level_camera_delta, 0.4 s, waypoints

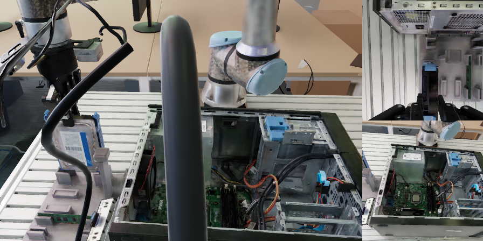R -236 373 546, 0 100 0, -8 0 -100, 27. Camera 567, 0 57 82, 100 0 0

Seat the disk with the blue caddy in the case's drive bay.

R530342501500500500474
